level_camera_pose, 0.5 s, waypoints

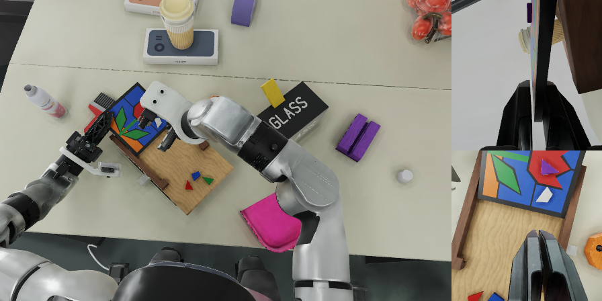R -104 601 266, -51 81 27, 48 1 88, 0. L -230 628 302, 56 -6 82, -26 94 24, 6. Camera 728, 0 94 35, 100 0 0
R474650317449581527548501588000 L443657326556494582474594524006

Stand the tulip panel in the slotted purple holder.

L444653324558491581459583538000
